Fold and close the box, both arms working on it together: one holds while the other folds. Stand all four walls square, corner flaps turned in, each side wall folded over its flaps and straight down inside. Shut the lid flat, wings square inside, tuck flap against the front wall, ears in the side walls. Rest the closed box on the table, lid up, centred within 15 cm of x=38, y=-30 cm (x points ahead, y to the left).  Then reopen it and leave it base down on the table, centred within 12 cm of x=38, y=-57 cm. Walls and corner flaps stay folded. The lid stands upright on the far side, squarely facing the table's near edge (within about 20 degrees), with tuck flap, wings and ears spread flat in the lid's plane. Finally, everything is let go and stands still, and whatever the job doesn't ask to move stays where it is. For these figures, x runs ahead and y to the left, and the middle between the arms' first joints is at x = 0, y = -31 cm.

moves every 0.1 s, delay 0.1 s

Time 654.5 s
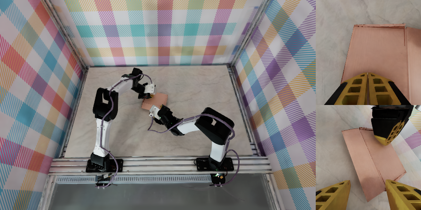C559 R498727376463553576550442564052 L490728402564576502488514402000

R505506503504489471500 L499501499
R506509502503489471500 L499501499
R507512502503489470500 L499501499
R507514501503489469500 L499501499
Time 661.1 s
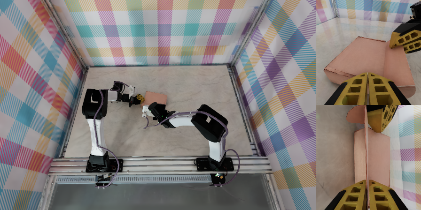C559 R495726382478561576514425564001 L476727395597524503506492401000

L494491514507497501500
L494491513508497501500
L495491512507497501500
L495491511506497501500
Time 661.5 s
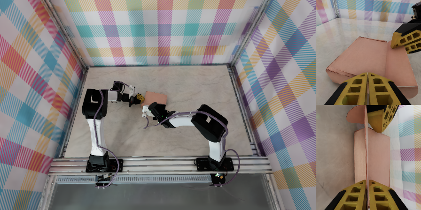C559 R495726382478561576514425564001 L476727396597525505507493400000

L495491508505498500500
L496491504503499500500
L499491501
L502488498502502497500
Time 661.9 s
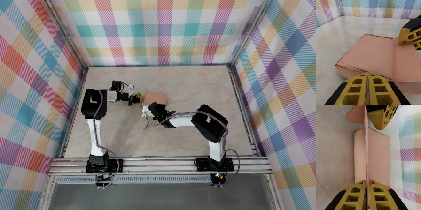C559 R495726382478561576514425564001 L474728399596528509511496401000

L503488497502503497500
L503490497501503497500
L503493496501503497500
L503495496500503497500
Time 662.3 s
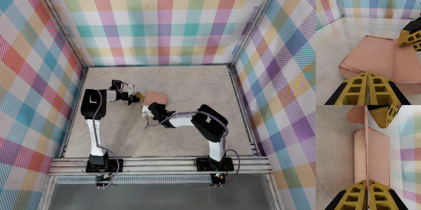C559 R495726382478561576514425564001 L474726400596527510511498401000

L503496497500502498500
L502497498
L502498500
L502498500
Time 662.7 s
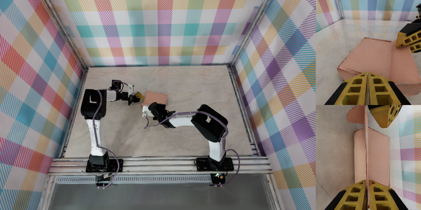C559 R495726382479561576514424564001 L474725399596526508509498400000

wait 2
L500499502
hold
L500500500
L500501498501498500500
L500502496
L500504494500497500500
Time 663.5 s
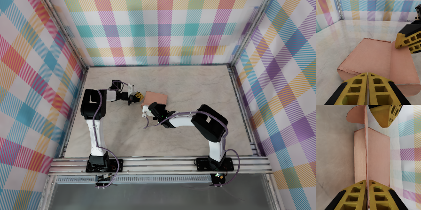C559 R495726382479561576514424564001 L474724399596525509509498400000

L500506496
L501508497
L501508499
L502509499
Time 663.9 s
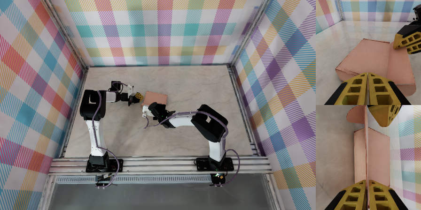C559 R495726382479561576514424564001 L474724398596524510510499401000

L502510498
L502512497
L502514496
L502514496
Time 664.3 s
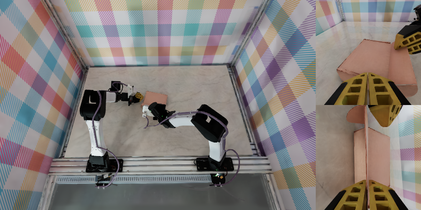C559 R495726382479561576514424564001 L474724398597524510511500401000

L502515497497499501500
L502516497497499501500
L502516496497499501500
L502516496497499501500
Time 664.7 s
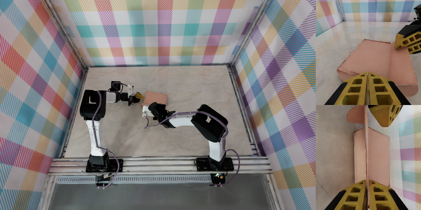C559 R495726382479561576514424564001 L474724398597524511511501401000

L502517496496499501500
L502517495496499501500
L502517495496499502500
L501516496496499502500
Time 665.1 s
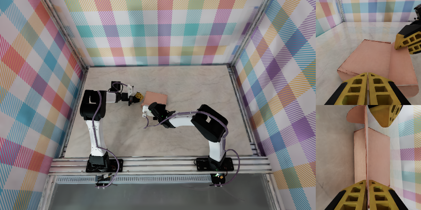C559 R495726382479561577514424564001 L475724398597524511511501401000

L500514498497499502500
L499513500497499501500
L499511500
L499506500
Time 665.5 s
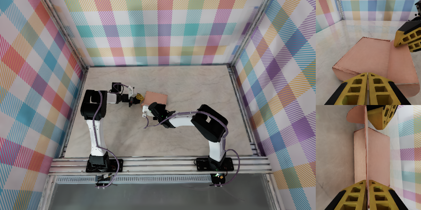C559 R495726382479561577514424564001 L475727397596524510511499401000

L500500500500500500500
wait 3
L501501500
R500499500
R499496500
R500494501499500500500
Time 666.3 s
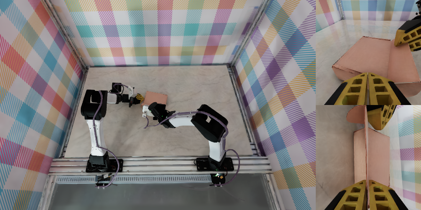C559 R495726382479561577514424564001 L475727397596524510511499401000

R500491501498500501500
R500489501
R500489501497499501500
R499490501496499501500
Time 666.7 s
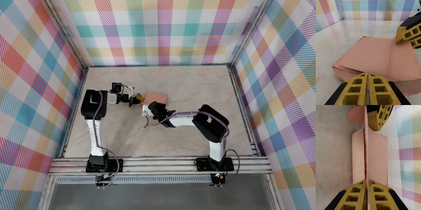C559 R495724382479561577514424564001 L475727397596524511511499401000

R499491501495499501500
R498491501494499502500
R499493501494498502500 L501501498
R499494501494498502500 L500501498
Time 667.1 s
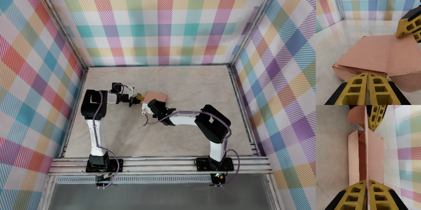C559 R495721383480562576515425565001 L475727398596524511511500401000

R499495501493498502500 L500501498
R499496500493498502500 L500501498
R499495500493498502500 L501501498
R499494500493498502500 L501501498
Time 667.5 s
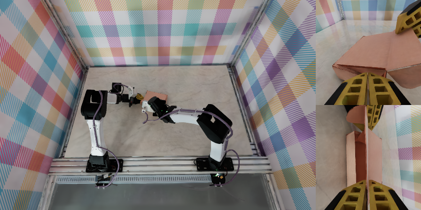C559 R495719384479564574516428567001 L475727398596524511511500401000

R499494500493498502500 L500501498
R499494501493498502500 L500501498
R500494501493498502500
R499495501493498502500
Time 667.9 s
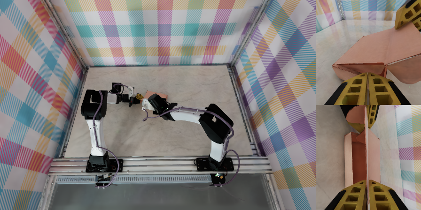C559 R495716385479567571516430570001 L475727398596524511511500401000

R499495501493498502500
R499495502493498503500
R500500500500500500500 L500500500
R500500500500500500500
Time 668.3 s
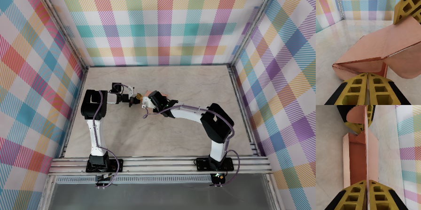C559 R496714386478569569517433572001 L475727398596524511511499401000

hold
hold
R501498503497500501500
R502495505495499502500
R501492506492499503500 L500500500
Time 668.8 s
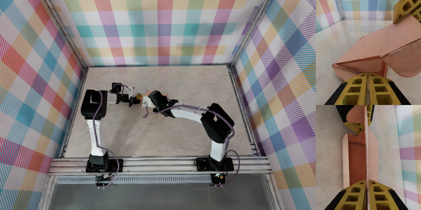C559 R496714386478569569517433572001 L475727398596524511511499401000

R501491506490498504500
R501491507487498504500
R500494506485497504500
R499496505482497504500
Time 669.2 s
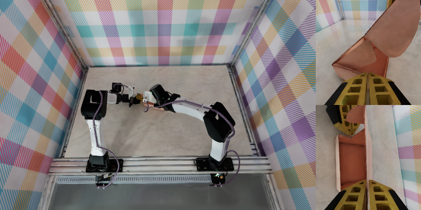C559 R498706391478572565520438576001 L475727397596524510511498401000

R497502504480496505500
R495509503478495505500 L500498502
R493516502476495504500 L500497503
R492518501475494504500 L500497503
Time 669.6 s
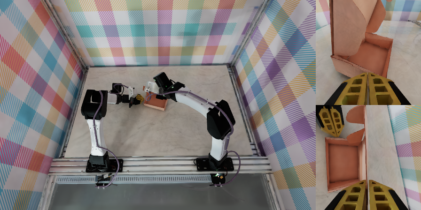C559 R501699398476578558524447581001 L475728397596524510511497401000

R493517501475495505500 L500497502
R493518501476495506500 L500496502
R493518501476495506500 L500496502
R493520501476495506500 L500497502
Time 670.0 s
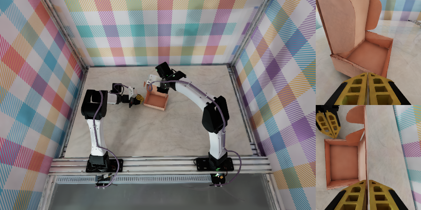C559 R502697402474584548526458587001 L475728397596525510511497401000

R493520502476495506500 L500497502
R491521496480495505500 L500497502
R490522494481494505500 L500497502
R489522493482494505500 L500497502
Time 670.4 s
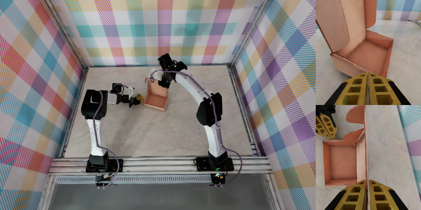C559 R503696407471588538528470591001 L475728397596525510511497401000

R490523496482494505500 L500497502
R490524495484495505500 L500497502
R490524493485495505500 L500497501
R490523493485495505500 L500497501
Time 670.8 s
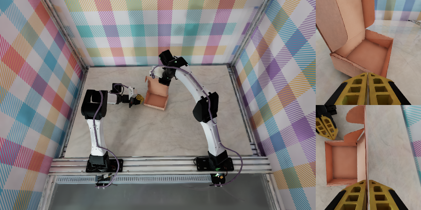C559 R504696410470590532527476593001 L475728397596525510511497401000

R490523495484495505500 L500497501
R491524497484496505500 L500497501
R490526494484496505500 L500498501
R489525488485496505500 L500498500
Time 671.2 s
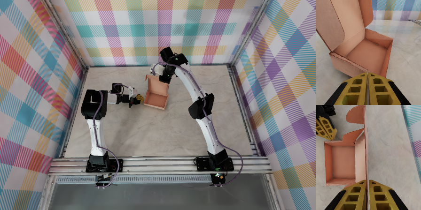C559 R504696413469591529528480594001 L475728397596525510511498401000

R487524484486495504500 L500498500
R487523485487495504500 L500498500
R487524487487496503500 L500498500
R487524488488496503500 L500498500
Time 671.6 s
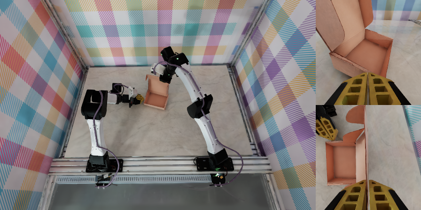C559 R504696412467591526527483595001 L475728397596525510511498401000

R488522490489496503500 L500498500
R490516491491497502500
R493506494495497502500
R493505495496498502500
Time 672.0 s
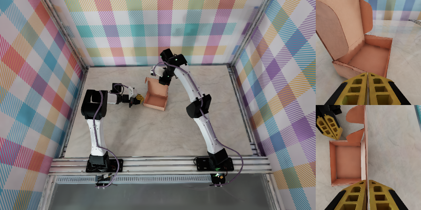C559 R503700410466592519526490596001 L475728397596525510511498401000

R494505497497498501500 L500498500
R495505499
R495505500
R495505501
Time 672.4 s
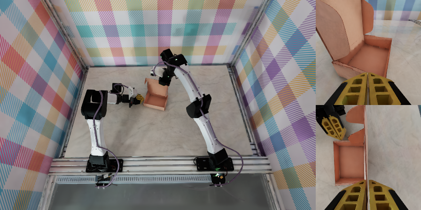C559 R503700409465592517525491596001 L475728397596525510511498401000

R495505501
R495505501
R495505501
R495505502
R495505502
R496505502
R495505502
R496505502
R496505502
R496505502
R498504501500499500500 L499499501
R499503501 L498499501
R500502501501500500500 L498499501
R502501501 L497499501
R502501501 L494498502
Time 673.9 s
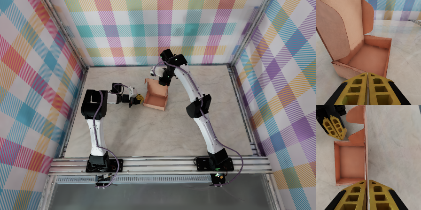C559 R503700409464592517525492596001 L475728397596525510511498401000

R501501501 L491497502
R502501501 L489497502
R502501501 L488497502
R503502502 L486497503
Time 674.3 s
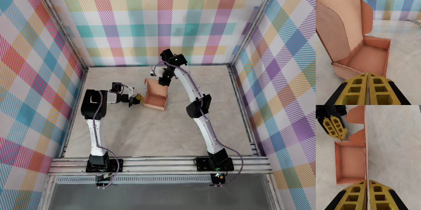C559 R502700409463592516525493597001 L474727397597525509510498401000

R504502502 L488499503
R505502502 L490500503
R506500501 L492501502
R508491503504502498500 L493502502
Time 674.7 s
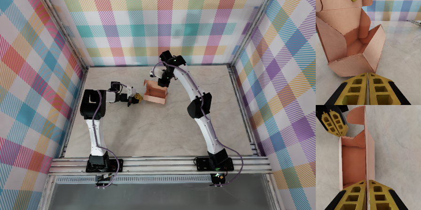C559 R501704408462592513524496597001 L473726397597524509509499400000

R508485503505502499500 L493501503
R509486502504502498500 L494501503
R508485501504502498500 L495501503
R506488501503501499500 L498501502
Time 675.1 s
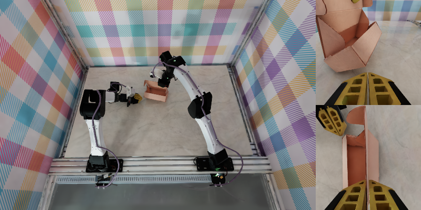C559 R502703409464592515524493597001 L471726398597524510510498401000

R505491500
R503495500
hold
R500504499
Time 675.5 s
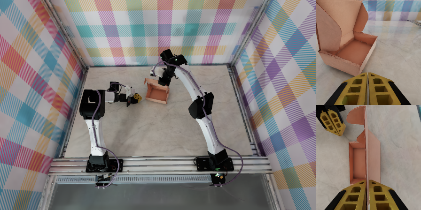C559 R502700409463591518525491596001 L471726398597524510511498401000

R500504498
R501505498
R501505499
R500505499
